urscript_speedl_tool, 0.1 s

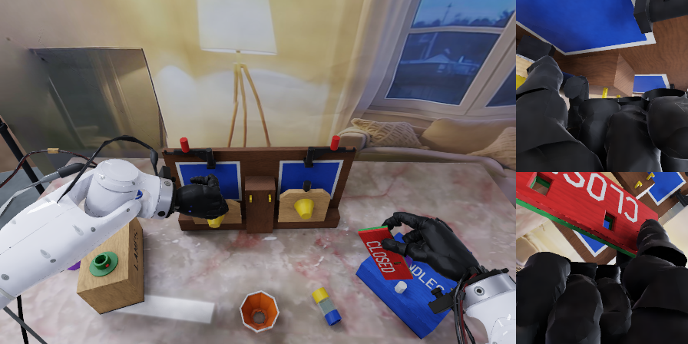R 242 450 296, -95 12 30, -31 -7 -95, 7, tips -7 -140 174, -8 -161 176, -18 -134 104, -4 -136 98, 14 -135 95. L -109 526 442, -2 85 53, 100 0 3, 16, tips 15 140 192, 14 166 179, 1 131 108, 14 131 99, 30 132 94. Camera 723, 0 70 71, 100 0 0

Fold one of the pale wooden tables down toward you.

speedl(in_tool([0.000, 0.000, 0.000, 0.00, 0.00, 0.00]), a=5) # right
rq_move(255) # right
set_thumb([0.000, 0.000, 0.000]) # right
set_index([0.000, 0.000, 0.000]) # right
set_middle([0.000, 0.000, 0.000]) # right
set_ring([0.000, 0.000, 0.000]) # right
set_little([0.000, 0.000, 0.000]) # right
speedl(in_tool([-0.133, 0.001, -0.023, 0.00, 0.16, -0.02]), a=5) # left
rq_move(233) # left
set_thumb([0.008, -0.009, 0.002]) # left
set_index([0.000, 0.000, 0.000]) # left
set_middle([0.000, 0.000, 0.000]) # left
set_ring([0.000, 0.000, 0.000]) # left
set_little([0.000, 0.000, 0.000]) # left
